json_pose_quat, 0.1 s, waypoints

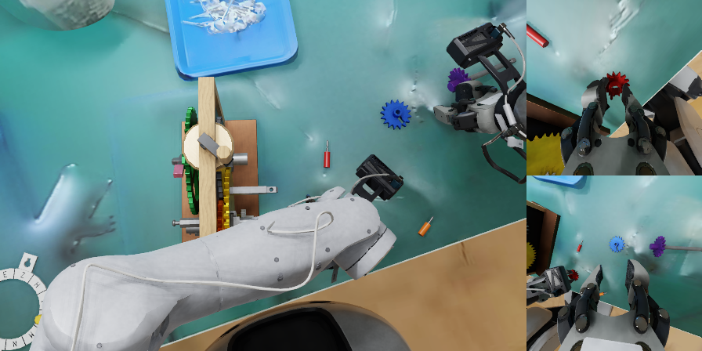R 391 -344 144, 45 30 -84, 21 -95 -22, 41. L 265 -141 21, 6 -12 -99, -87 -49 1, 21. Camera 233 5 946, 17 -5 -98, -30 -96 0
{"right": {"position": [0.391, -0.344, 0.144], "rotation": [0.137, -0.957, -0.077, -0.246], "gripper": 0.041}, "left": {"position": [0.265, -0.141, 0.021], "rotation": [0.038, 0.861, -0.504, 0.058], "gripper": 0.021}}

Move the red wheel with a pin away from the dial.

{"right": {"position": [0.390, -0.344, 0.143], "rotation": [0.138, -0.957, -0.080, -0.245]}, "left": {"position": [0.266, -0.141, 0.022], "gripper": 0.034}}
